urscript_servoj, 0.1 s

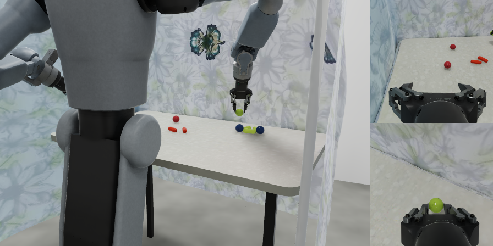R joints 42 56 -104 78 126 -27 15, 655 -196 70, 42 14 -90, 31 -95 0, 34. L joints 108 -80 -73 -136 -14 35 45, 304 319 134, 78 -24 -57, -28 -96 2, 103. Camera -705 -553 350, 89 40 -23, 41 -91 0
servoj([0.7266, 0.9858, -1.8168, 1.3552, 2.1951, -0.4678, 0.2652]) # right
rq_move(172) # right
servoj([1.8880, -1.4006, -1.2695, -2.3752, -0.2501, 0.6100, 0.7833]) # left
rq_move(0) # left

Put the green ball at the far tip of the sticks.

servoj([0.7028, 0.9686, -1.8062, 1.3158, 2.2934, -0.4480, 0.3532]) # right
rq_move(197) # right
